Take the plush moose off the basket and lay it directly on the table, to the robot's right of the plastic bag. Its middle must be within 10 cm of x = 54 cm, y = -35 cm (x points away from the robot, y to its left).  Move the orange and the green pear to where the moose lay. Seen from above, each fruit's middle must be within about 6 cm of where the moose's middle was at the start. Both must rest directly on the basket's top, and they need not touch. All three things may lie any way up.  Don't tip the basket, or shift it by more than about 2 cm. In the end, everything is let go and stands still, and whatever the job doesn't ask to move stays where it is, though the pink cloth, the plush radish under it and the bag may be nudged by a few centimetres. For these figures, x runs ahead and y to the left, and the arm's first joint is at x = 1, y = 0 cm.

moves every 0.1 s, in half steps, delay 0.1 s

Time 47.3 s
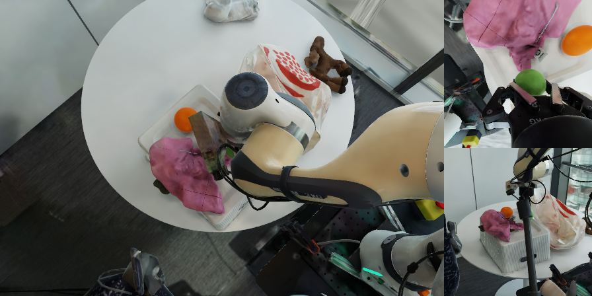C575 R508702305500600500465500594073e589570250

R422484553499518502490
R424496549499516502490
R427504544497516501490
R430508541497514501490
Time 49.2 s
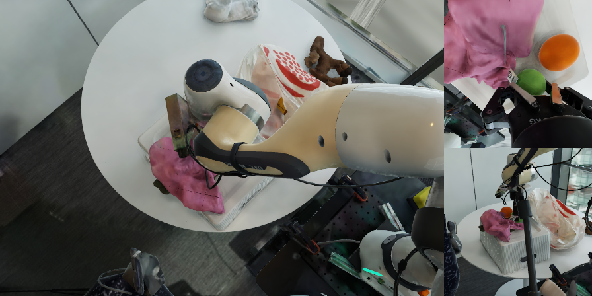C575 R492713318503600500480500598073e572582261

R480496502498502506490
R485496501
R491496501
R496496501
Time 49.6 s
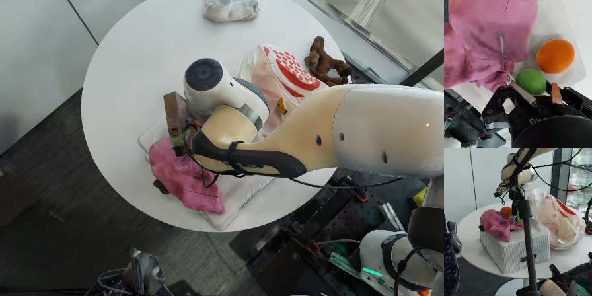C575 R490713318500600500482500598073e571582261

R500496500
R502496501
R503496499
R503496499
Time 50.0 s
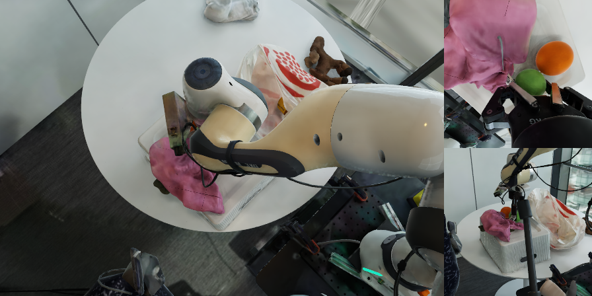C575 R489713318499600500482500598073e571582261

R503496499
R503496499
R503496499
R503496499
R503496499
R503496499500500500516
R503496499500500500516
R503496499500500500516
